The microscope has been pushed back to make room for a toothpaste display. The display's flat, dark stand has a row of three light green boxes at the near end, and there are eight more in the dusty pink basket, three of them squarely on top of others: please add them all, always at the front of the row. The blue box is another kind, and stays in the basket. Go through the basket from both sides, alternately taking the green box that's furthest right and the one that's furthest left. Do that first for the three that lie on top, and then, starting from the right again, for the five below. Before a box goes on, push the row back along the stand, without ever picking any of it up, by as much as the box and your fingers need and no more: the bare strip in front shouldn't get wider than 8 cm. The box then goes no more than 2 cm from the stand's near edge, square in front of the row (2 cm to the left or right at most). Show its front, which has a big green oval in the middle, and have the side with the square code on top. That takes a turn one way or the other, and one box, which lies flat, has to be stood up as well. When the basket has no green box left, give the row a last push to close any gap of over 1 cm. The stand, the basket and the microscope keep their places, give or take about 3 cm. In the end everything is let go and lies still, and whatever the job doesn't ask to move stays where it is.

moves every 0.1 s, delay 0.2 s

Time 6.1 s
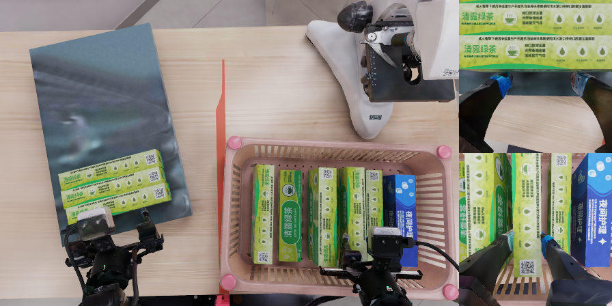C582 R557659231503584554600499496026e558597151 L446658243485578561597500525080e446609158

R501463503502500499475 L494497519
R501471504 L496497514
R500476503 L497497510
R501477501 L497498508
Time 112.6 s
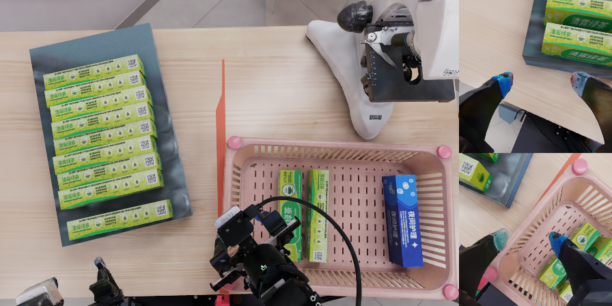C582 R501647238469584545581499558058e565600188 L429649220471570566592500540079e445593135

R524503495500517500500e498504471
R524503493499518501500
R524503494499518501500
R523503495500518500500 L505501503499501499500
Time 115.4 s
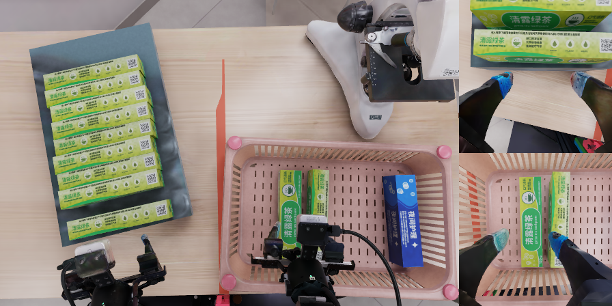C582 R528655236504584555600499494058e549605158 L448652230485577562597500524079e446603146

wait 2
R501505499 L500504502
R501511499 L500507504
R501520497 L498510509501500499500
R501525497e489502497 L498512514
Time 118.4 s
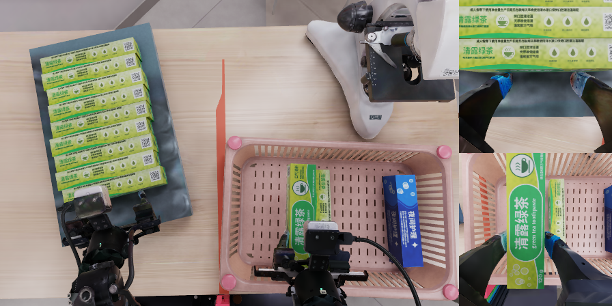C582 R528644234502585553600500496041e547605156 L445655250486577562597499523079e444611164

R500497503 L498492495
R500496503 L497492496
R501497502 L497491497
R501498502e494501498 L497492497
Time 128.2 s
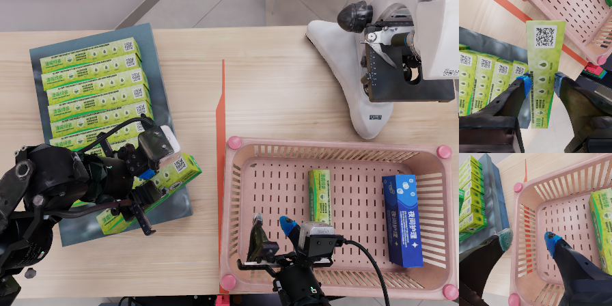C582 R516643241477564573592539494046e567598167 L469632255536593500551481416026e421584209

R525506495492496483500 L481513484502510509490
R523508493491495484500e500500498 L483513484502509508490e488489493
R526507492492497487500 L483514485502509508490e489488494
R527508490492497487500 L481513486502510510490
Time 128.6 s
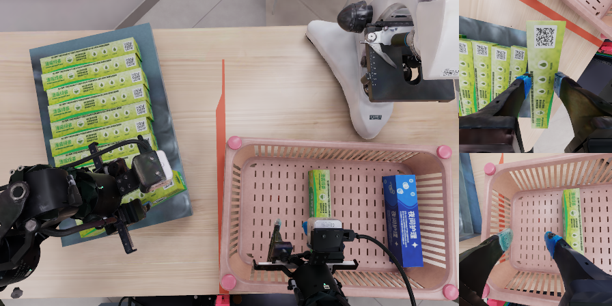C582 R526646239490577562599515497046e571595169 L462635249527596500541489409026e417583206

R530505489495498491500 L486511489502509509490
R528502490498499496500 L491510490502507507490
R526502491500499497500e502490478 L492510491501506505490
R514501495e494499480 L494507493500503503490
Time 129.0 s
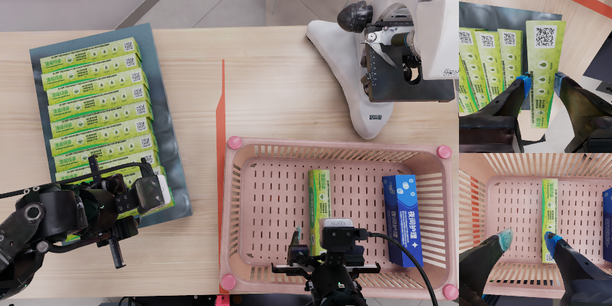C582 R536649235499583555600501500046e573592168 L457640245516599501531496405027e414580204

R510506494 L494506495500503503490
R510508495 L495506496501503504490
R511509496 L494506495500503504490
R510508496e492503489 L495506494500503503490
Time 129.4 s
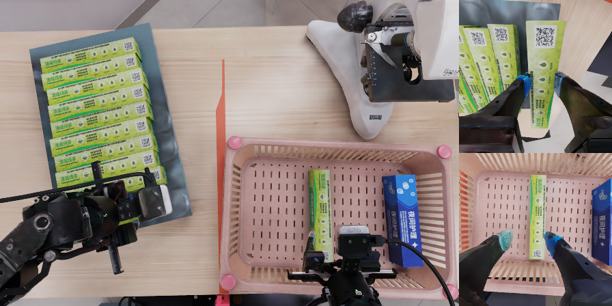C582 R542650233499583556600500501046e573590162 L455642243512599501527498404027e414581203

R508506497e491504488 L495505496501502503490
R506507497 L495504496500502503490
R504508499 L496504496500502503490
R502508499 L496505497500502503490
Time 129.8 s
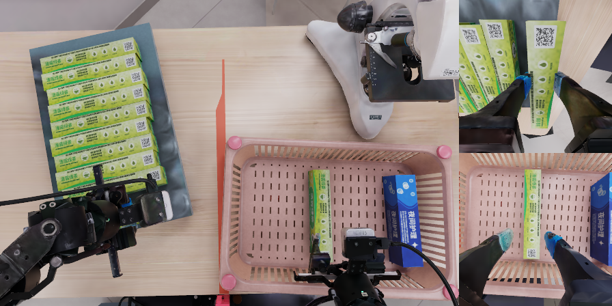C582 R544652232499583556600500501046e571591159 L454644242509600501524499403027e413581202

R501507500 L496505496500502502490
R500504501e493505496 L497503497
Re494505497 L497502498
L497501499
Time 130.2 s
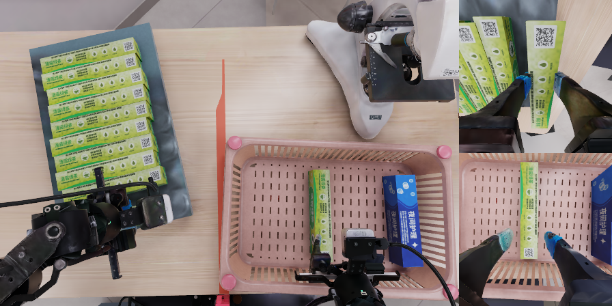C582 R545655231500584555600500501046e570591158 L454645241508600501522500403027e413581202

R502500500 L497501499
L497501499
L497501499
L498501499
hold
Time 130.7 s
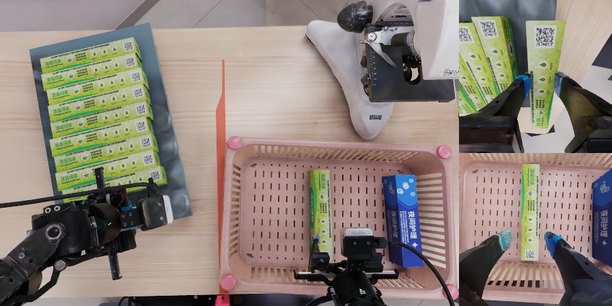C582 R545655231500583556600500501046e569592158 L454645241507600501522500402027e413581202

hold
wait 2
R500507499499501500500 L500504501
R500514499 L500508501
R499521499 L501513501499500501490
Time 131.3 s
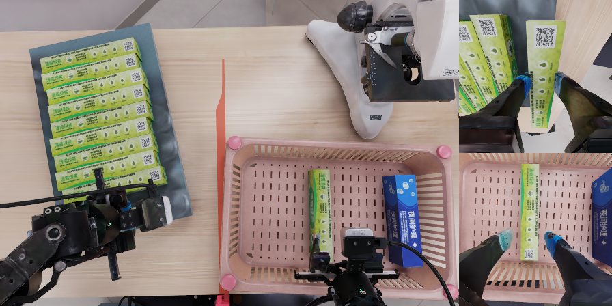C582 R545656231500583555600500500046e569593158 L453645241507600501522500402027e413581202

R498525500500500500500 L502516501
R498526499 L503516500
R498523501 L501514500
R498517502 L501510500
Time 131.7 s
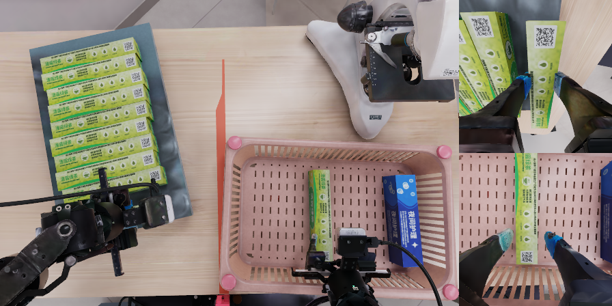C582 R546664230501584554600499499046e566596158 L453650241505600501521500402027e414583202

R499512502 L502506500
R499505503501500500460 L502503500499500499515
R499501503501500500460 L502502500500499499515
R498499503501500500469 L502502500500499500512
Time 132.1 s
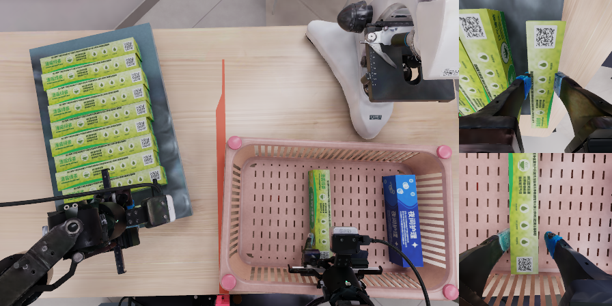C582 R546671229501585553600499499039e563598159 L453653241505600501521500402027e415584202

R498499503501500500474 L501502499
R498499503501500501475
R498499503501500501475
R499499503
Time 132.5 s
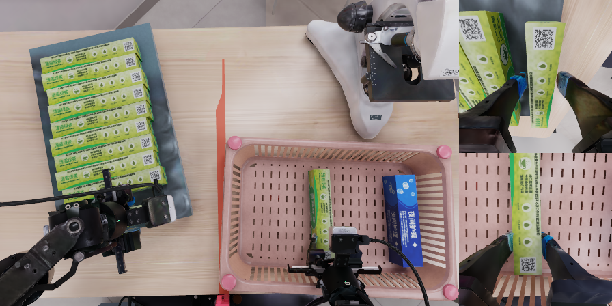C582 R546671230501585553600499499026e563598159 L453653241506600501521499402040e415585202

R499492502 L500491500
R499484502 L500481501
R500470502 L502473501501499499500
R503460501 L500470503503497499500
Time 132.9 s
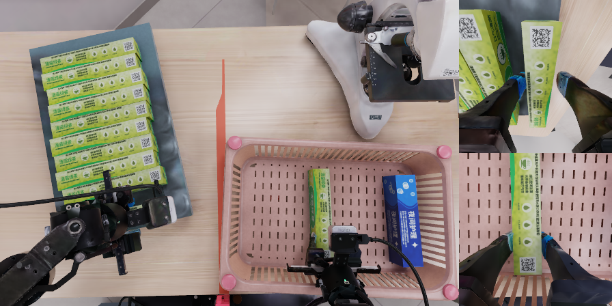C582 R545670230500585553600500499026e564598159 L453652240505600499522498402040e415584202

R502456503 L499483500505493498500
R500457503e507489491 L498495498506489498500
R500464502e502492491 L497502495505489498500
R501467502 L498504491505487498540
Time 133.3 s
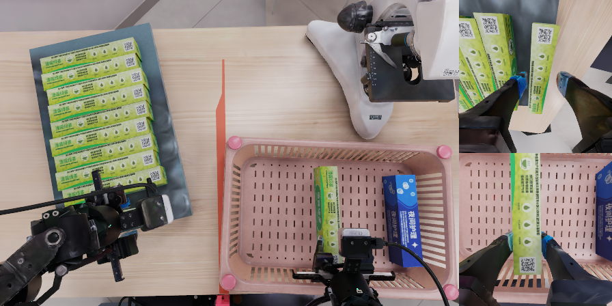C582 R545656230501585553600500499026e568593157 L454644240507600504529502404040e413581201

R500469501 L498504491506484497540
R501480502 L499503489506483497526
R501491502e495503496 L498502489507483497507
R501498500e491505494 L499501489507483496500e494502480
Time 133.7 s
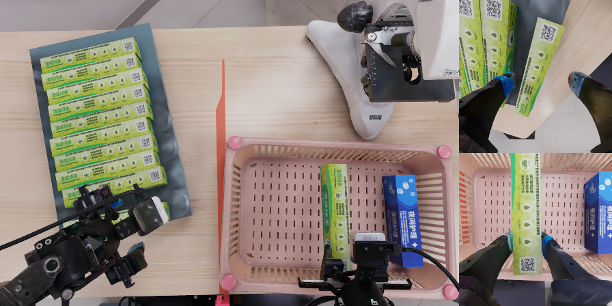C582 R545645230500585553600501499026e570590155 L453646238508599514549509413075e410581195

R500498501 L498501488507482496500e495502481
R501498500 L498501489507482496500
R501497501 L498501489506483497500
R501498501 L498500490507483497500
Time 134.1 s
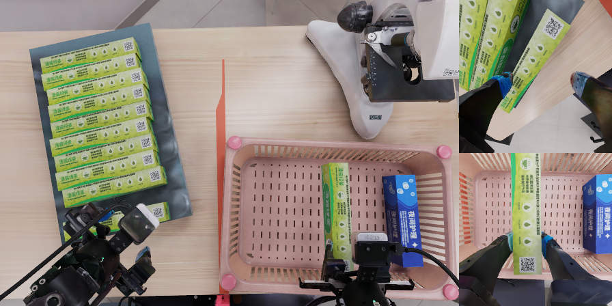C582 R545644230500585553600500499026e568591154 L453647235507596527570514430079e408582189

Re493504497 L499499490507483496500
Re492505496 L498500490507483496500
L498501492507483496500
L498502492506484496500
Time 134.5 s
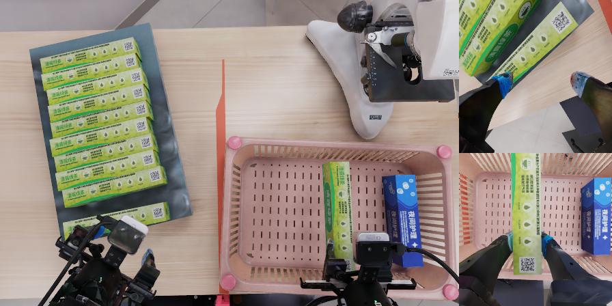C582 R545643231501584554600500499026e567591153 L452647232503592539586517452079e407582184

L499502493506484496500e505514477
L499502494507484495500e513524462
L500505492506483494500
L498508492505482494500
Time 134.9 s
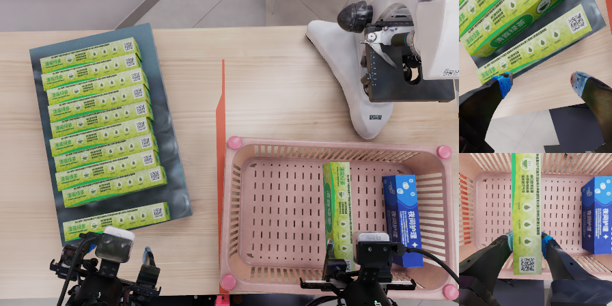C582 R545643230501584554600500499026e567592153 L451647231497587549595518475079e408585177

L497509495506482493500
Re495503498 L495511498506482493500
Re494503498 L493514500506482494500
L493517504506483494500e533517475
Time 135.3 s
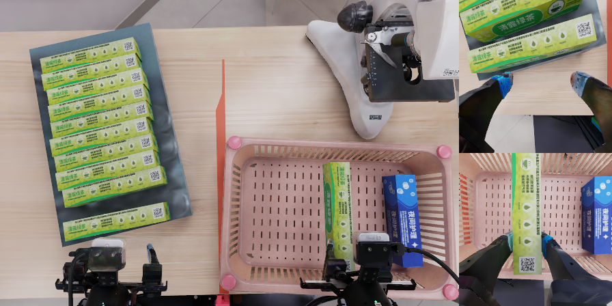C582 R545643230501584554600500499026e566592153 L451649229492582557599510499079e417594162

L493519506506484494500e535517480
L494515512503490496500
L494510517501496498500
L495502525e514512510
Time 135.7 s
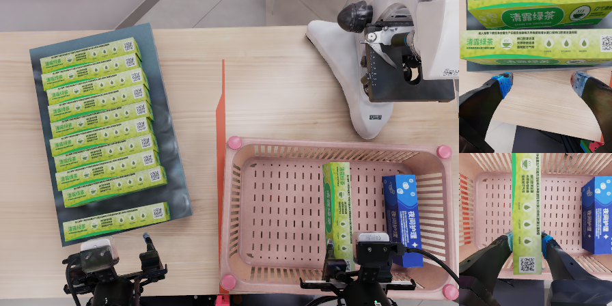C582 R545643230500584554600500499026e565593152 L448655231485577561598502521079e429601154

L495498526e516513511
L496498522
L495497519
L497497517
